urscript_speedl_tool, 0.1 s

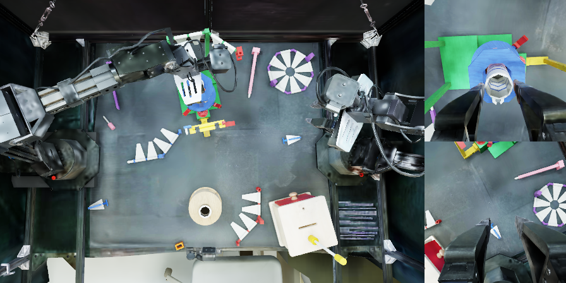R 245 556 117, -48 85 21, 39 -1 92, 30. L -30 678 225, 27 96 6, 21 1 -98, 36. Camera 857, 2 100 9, 100 -2 0

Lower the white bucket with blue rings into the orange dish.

speedl(in_tool([0.000, 0.000, 0.000, 0.00, 0.00, 0.00]), a=5) # right
rq_move(133) # right
speedl(in_tool([-0.002, 0.003, 0.003, 0.00, 0.00, 0.00]), a=5) # left
rq_move(255) # left
